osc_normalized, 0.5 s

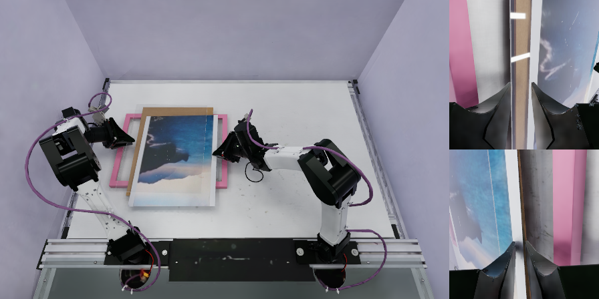R 350 53 52, 52 62 -58, -5 -66 -75, 10. L 408 391 49, 49 -66 -57, 2 -65 76, 20. Camera -156 28 934, 51 0 -86, 0 -100 0

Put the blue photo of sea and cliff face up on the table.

[0.000, -0.374, -0.004, -0.017, 0.007, 0.015, 1.00, -0.002, -0.001, -0.003, 0.000, 0.000, 0.000, 0.69]
